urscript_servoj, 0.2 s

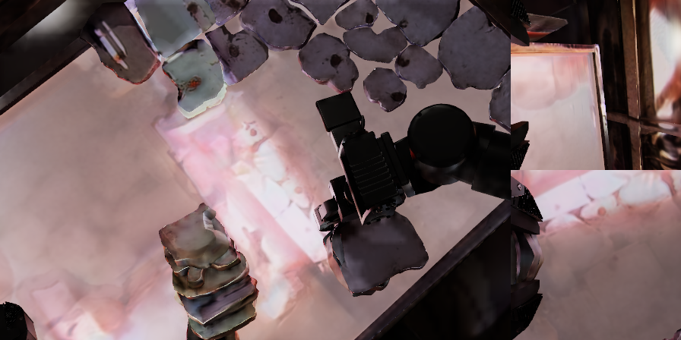R joints 1 -48 23 -106 -120 38 -78, 273 -288 26, 0 -7 -100, -39 -92 7, 55. L joints 9 12 1 -125 11 54 -5, 487 228 149, 81 -13 -57, -16 -99 1, 82. Camera 157 14 1157, 23 -20 -95, -65 -76 0
servoj([0.0150, -0.8305, 0.3962, -1.8483, -2.0960, 0.6663, -1.3664]) # right
rq_move(86) # right
servoj([0.1583, 0.2066, 0.0209, -2.1765, 0.1841, 0.9435, -0.0812]) # left
rq_move(0) # left

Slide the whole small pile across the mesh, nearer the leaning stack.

servoj([0.0367, -0.8238, 0.4304, -1.8850, -2.0902, 0.6650, -1.3747]) # right
rq_move(91) # right
